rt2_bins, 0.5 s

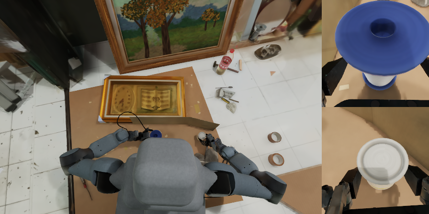R 314 -321 61, 54 44 -72, 64 -77 0, 62. L 282 63 109, 11 -78 -61, -99 -13 0, 101. Camera 16 10 1446, 37 1 -93, 3 -100 0

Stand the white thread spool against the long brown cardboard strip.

0 128 128 128 128 128 128 202 128 122 124 128 128 128 102
